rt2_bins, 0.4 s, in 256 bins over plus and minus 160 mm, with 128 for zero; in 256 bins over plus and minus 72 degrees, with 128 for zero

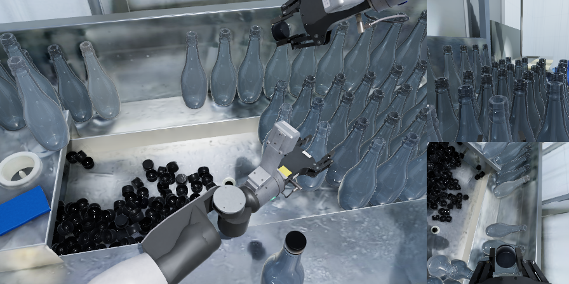R 587 -170 425, 41 67 -61, 73 16 67, 29. L 541 -279 152, 51 -86 -9, -86 -51 0, 54. Camera 107 26 746, 63 -11 -77, -16 -99 0

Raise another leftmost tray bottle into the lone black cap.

0 128 128 128 128 128 128 178 130 126 127 128 128 128 64
